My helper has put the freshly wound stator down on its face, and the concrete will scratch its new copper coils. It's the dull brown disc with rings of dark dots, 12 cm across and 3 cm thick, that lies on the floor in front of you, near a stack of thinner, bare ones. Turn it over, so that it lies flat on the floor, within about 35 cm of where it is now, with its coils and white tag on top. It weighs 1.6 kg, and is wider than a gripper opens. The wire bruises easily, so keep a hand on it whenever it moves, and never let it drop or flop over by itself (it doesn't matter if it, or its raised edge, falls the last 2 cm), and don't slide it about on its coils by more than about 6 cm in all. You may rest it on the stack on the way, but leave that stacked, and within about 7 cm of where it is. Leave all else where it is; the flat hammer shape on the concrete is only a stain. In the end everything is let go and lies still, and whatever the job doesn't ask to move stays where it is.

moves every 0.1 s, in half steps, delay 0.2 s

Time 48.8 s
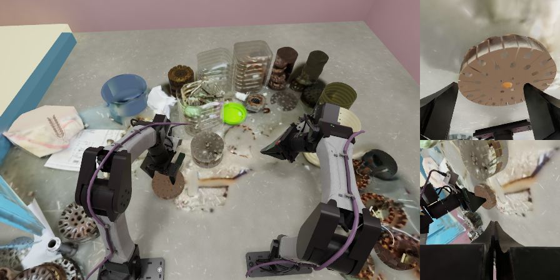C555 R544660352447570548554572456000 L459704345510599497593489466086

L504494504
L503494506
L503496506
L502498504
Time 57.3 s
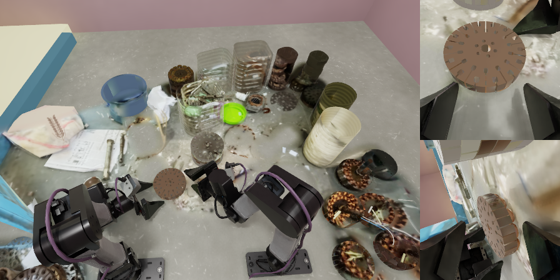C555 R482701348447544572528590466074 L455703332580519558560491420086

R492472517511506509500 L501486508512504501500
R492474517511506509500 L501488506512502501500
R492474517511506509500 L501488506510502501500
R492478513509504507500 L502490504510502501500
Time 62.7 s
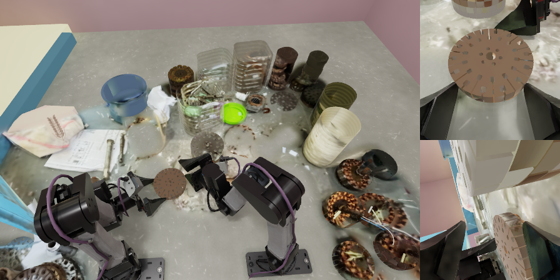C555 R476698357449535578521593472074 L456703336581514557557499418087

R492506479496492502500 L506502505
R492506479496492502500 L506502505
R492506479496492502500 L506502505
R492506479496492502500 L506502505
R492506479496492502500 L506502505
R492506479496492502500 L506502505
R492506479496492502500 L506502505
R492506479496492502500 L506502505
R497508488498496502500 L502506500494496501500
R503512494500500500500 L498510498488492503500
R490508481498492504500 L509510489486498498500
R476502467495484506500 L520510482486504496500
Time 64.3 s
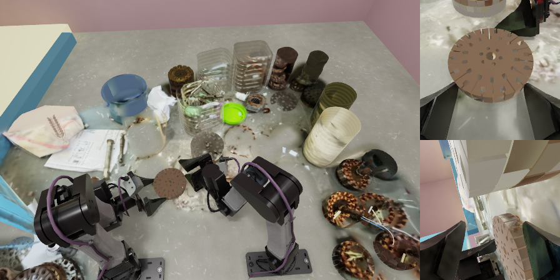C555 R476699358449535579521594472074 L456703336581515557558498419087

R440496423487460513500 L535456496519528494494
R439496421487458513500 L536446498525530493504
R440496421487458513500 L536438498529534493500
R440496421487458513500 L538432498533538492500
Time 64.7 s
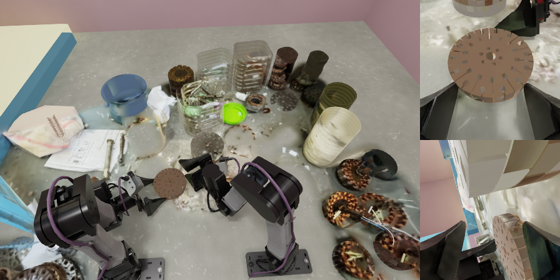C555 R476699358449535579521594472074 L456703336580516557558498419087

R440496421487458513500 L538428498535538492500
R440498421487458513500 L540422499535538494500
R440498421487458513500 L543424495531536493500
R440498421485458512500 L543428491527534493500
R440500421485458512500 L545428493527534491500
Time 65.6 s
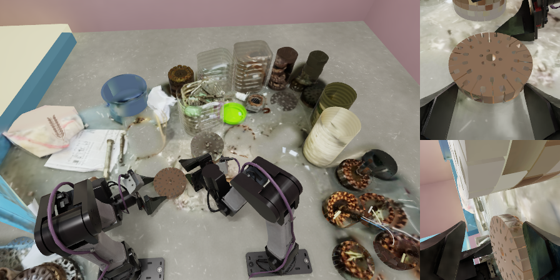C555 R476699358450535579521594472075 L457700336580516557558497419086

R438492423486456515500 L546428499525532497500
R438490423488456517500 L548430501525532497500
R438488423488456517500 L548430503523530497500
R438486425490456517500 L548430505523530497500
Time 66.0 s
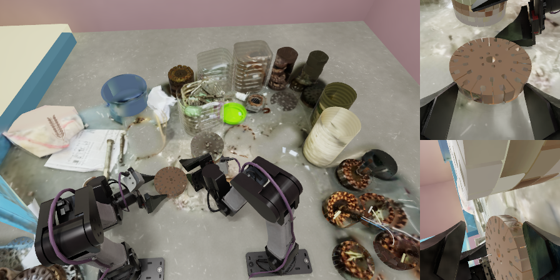C555 R477699358450535579521594471075 L458697337580517557559498419086

R438482427490456519500 L550432506523528497500
R438480429492456519500 L549432508520528498500
R436476428492456519500 L549434510520526498500
R435474430494456521500 L549438510520526498500
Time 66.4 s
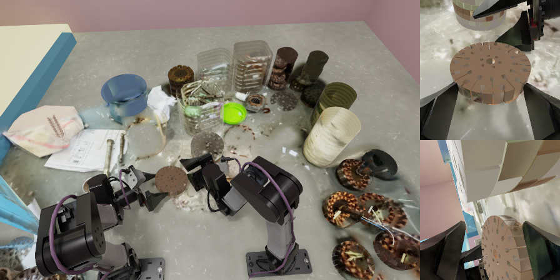C555 R477699358451535580521593471075 L459695337580517558559496420086

R435470432496456522500 L547442511516524498500
R437466435496458522500 L547446513514522498500
R436464439497458524500 L547448513512520499500
R436460440499458524500 L547454515510518499500
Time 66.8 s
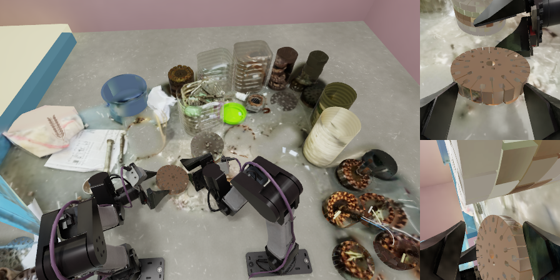C555 R478700359451536580521593471075 L460692339579517559560497420086

R438456443501460524500 L543460515508516499500
R438452447501462526500 L541466515504512498500
R439450449503462527500 L539472514502510498500
R443450453503464527500 L537478514500508498500
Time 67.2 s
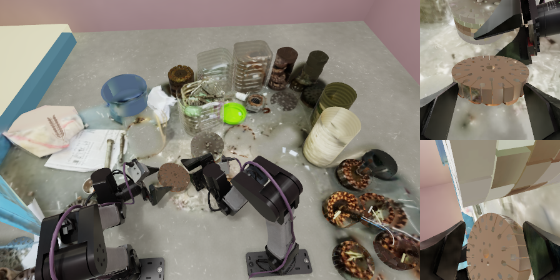C555 R478700359451536580521593470075 L463689340580517558559498419085

R444450458505466525500 L535484514496506498500
R448452460505468525500 L533492514494504497500
R454454463505470523500 L531498512492502499500
R460456459506472521500 L529502513490500499500
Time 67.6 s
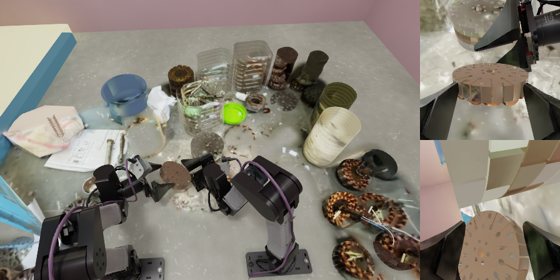C555 R478701359451537579521593470075 L465686342581516557558499418085

R466458458506474521500 L529506513488500501500
R473462457506476519500 L529512513486498500504
R479464457504478517500 L527518511484498500500
R483468458504480515500 L523524511482496500500
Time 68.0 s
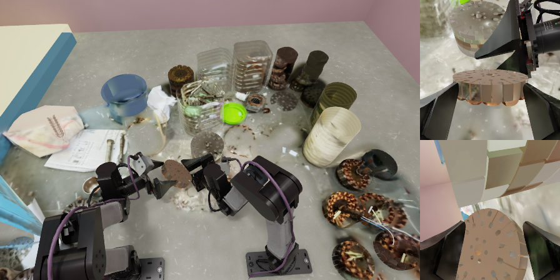C555 R478701358451536579521593470075 L468684344581515556557499418085

R485470458502480514500 L519528512482494502500
R493474459503482512500 L519530512482492502500
R500476462501484510500 L517534514480492502500
R508480465501488506500 L515538514480490502500
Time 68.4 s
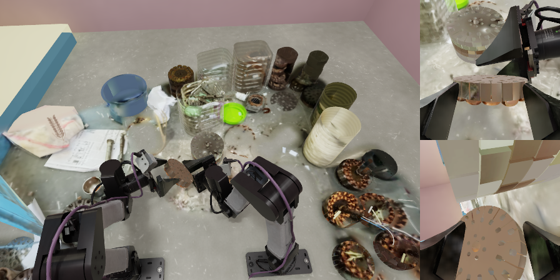C555 R480701358451535580520594471075 L470682345582514555556499417084

R516482470502490504500 L512540515477490503500
R523484472502492502500 L510542515479488506500
R529484477502494500500 L508544517479486506500
R533484478 L506546521479484506504
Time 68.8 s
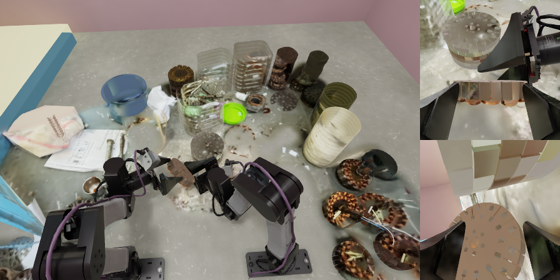C555 R481701356452535580520594471075 L473681346584514553554498416083

R537482478502496500500 L503546525481482508500
R537480478 L501548528481480508500
R537478478 L498548532483478510500
R536476480 L496548536485476510508
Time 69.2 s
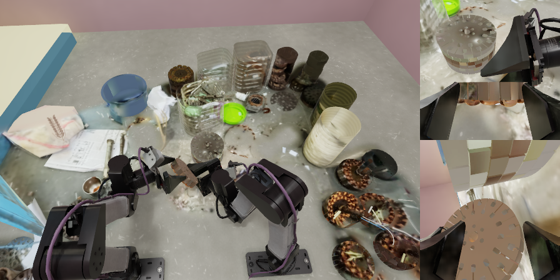C555 R485701354451536580521593471075 L477681346585514551552495415082

R545478495504504500500 L492548539483474510500
R545480497506504499500 L489546543485472510514
R543482497506504499500 L485546545485472510500
R536484498506504497500 L481544544485470510500
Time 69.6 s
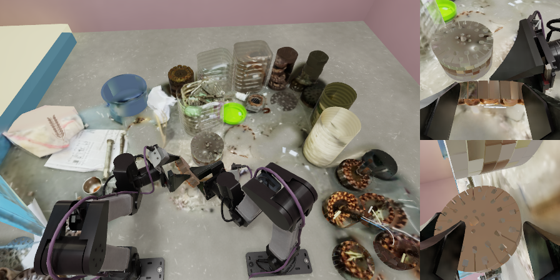C555 R487699350448536578519593470076 L481680348586513549550497413082

R536486498506504497500 L479540544491470511500
R538488498506506497500 L479538546493470511500
R536490500507506495500 L477538544493472511500
R534490500507506495500 L475538539492472513500
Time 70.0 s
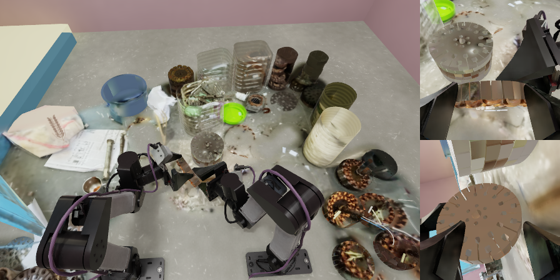C555 R489698348447536577518593470076 L483681349586513549550495413087

R530492501507504495500 L474540537494472513500
R530492503507504495500 L472538533494472513500
R528494503507504495500 L470538531492474513500
R526492503507504495500 L470540531492474513500
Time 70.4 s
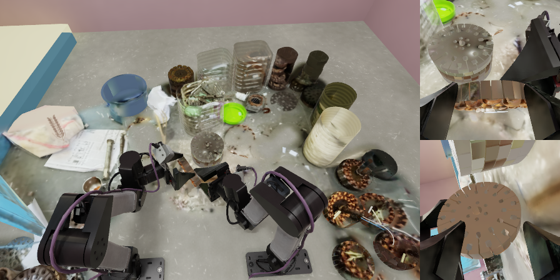C555 R491697348448535577518594469076 L484681350586513549550496414087

R526492503507504495500 L471540529492474513500
R526494503507504495500 L471540529492474513500
R522494504507504495500 L470540531492474513500
R517498508505504494500 L471540529492474513500
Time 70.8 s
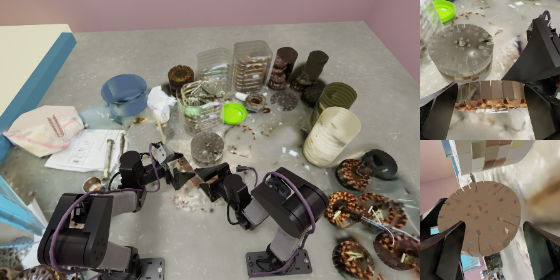C555 R491697347447535577518594470076 L484681350586513549550496414087

R513496512504506496500 L471540529493474511500
R511498511502506498500 L469540529493474511500
R509500509500506498500 L471540527493476511500
R509500509500506500500 L471538527493476511500
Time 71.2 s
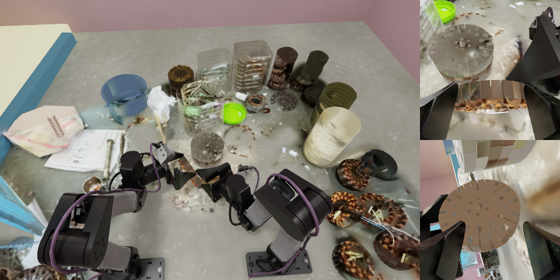C555 R492697346447534577520594472076 L484681350586513550551496414087

R507500507500506500500 L471540527493476511500
R506502505 L471540527493476511500
R504502502 L471540527493476511500
R504502504 L469540525491476511500
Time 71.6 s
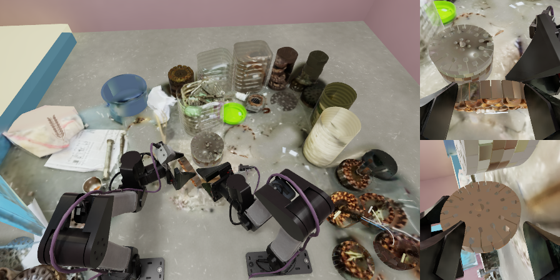C555 R493696347447534578520594473076 L484681350586513550551497414087

R504502502 L469540527491476511500
L469540527491476511500
L469538527493476511500
L469538527493476511500
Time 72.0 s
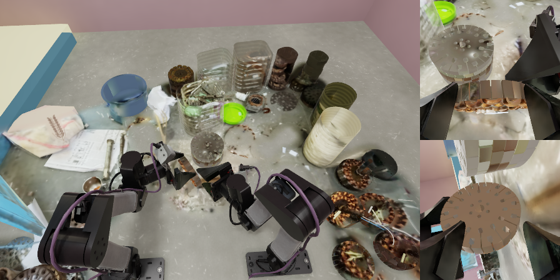C555 R493696347448534578520594473076 L484681350586513550550497414087

R500500500 L500500500500500500500
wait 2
L498504502
R511496507 L496516498492498501500
R524492515 L497528494488496503500
R548480520497498490500 L499534492484498502500
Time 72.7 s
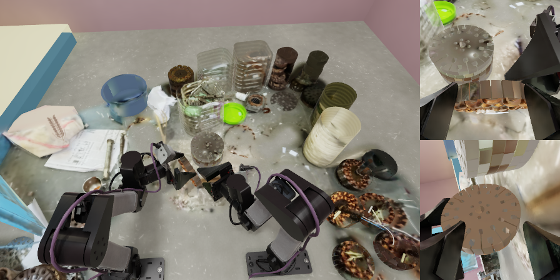C555 R494696348449534579520594473076 L484681350586513550550497414087

R561472515494494481500 L501540488480498502500
R546478503492488479500 L502542486480498502500
R541484497483482470500 L503542488480498502500
R541494491474478461500 L505544489479498504500
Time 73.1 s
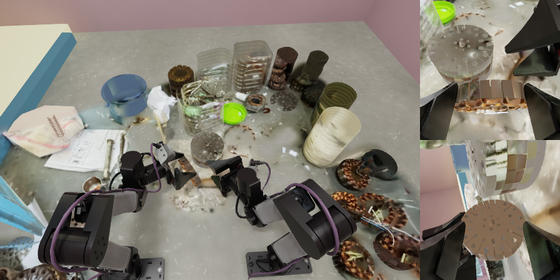C555 R504690353455533583519594473076 L485681350586513549550497414087

R534498488476480465500 L505544489479498504500
R538492480474476467500 L505544491477498503500
R545500473466474466500 L505546491477496503500
R545496475469478470500 L505546491477496503500
